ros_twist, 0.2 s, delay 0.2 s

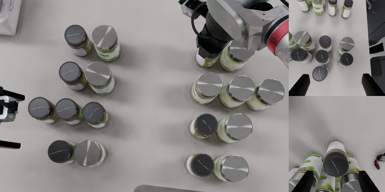R 481 -125 142, 0 0 -100, 83 -56 0, 75. L 220 289 247, 1 -64 -77, -99 -12 9, 88. Camera 170 14 967, 18 2 -98, 12 -99 0

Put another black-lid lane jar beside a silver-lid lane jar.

right_twist: {linear: {x: -0.003, y: -0.001, z: -0.025}, angular: {x: 0.00, y: 0.00, z: 0.00}}
right_gripper: {position: 0.076}
left_twist: {linear: {x: 0.000, y: 0.000, z: 0.000}, angular: {x: 0.00, y: 0.00, z: 0.00}}
left_gripper: {position: 0.088}
